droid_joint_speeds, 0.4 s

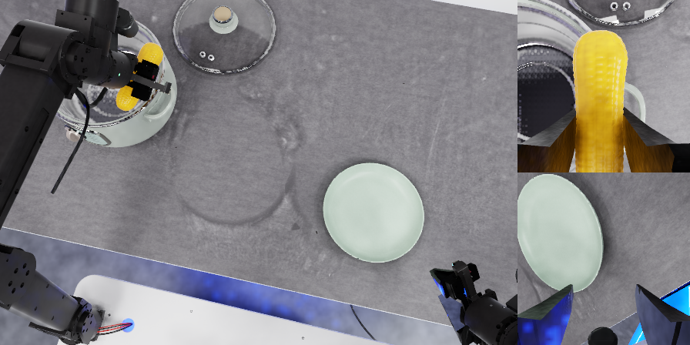R joints -20 54 42 -62 -26 34, 193 -294 124, 38 32 -87, -66 -56 -50, 51. L joints -3 106 102 -62 3 8, 436 275 181, 39 -7 -92, -19 -98 -1, 33. Camera 141 3 806, 26 5 -96, 20 -98 0

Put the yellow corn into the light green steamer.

[0.00, 0.00, 0.00, 0.00, 0.00, 0.00, 0.41, 0.27, 0.10, -0.17, 0.27, 0.03, 0.07, 1.00]
